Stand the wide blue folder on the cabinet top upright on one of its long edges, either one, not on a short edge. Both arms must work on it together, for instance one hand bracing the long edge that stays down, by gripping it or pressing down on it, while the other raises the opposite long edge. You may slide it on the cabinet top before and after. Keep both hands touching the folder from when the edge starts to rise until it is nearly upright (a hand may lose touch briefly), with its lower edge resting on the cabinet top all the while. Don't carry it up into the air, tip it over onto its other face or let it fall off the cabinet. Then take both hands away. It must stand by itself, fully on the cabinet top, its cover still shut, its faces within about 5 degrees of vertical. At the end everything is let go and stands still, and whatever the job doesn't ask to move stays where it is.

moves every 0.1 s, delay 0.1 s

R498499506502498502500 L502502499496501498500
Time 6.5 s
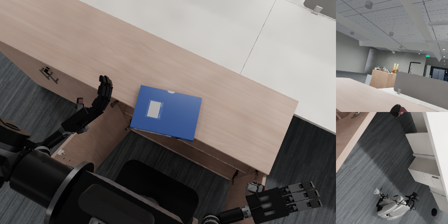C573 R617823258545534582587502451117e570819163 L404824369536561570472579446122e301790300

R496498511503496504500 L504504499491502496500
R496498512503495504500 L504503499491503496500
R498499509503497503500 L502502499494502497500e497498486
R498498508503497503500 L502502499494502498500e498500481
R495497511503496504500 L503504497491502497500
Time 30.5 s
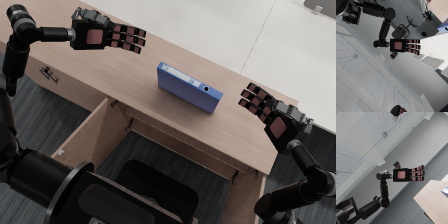C573 R583742332491465593433572521117e598789244 L457742399580460545442428538122e342773362

hold
hold
hold
hold
hold
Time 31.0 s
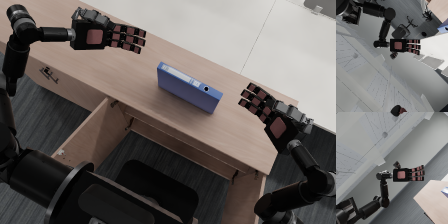C573 R583742332491465593433572521117e598789244 L457742399580460545442428538122e342773362

hold
hold
hold
hold
hold
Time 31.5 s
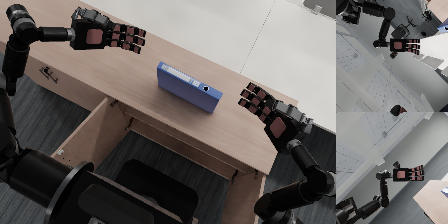C573 R583742332491465593433572521117e598789244 L457742399580460545442428538122e342773362

done
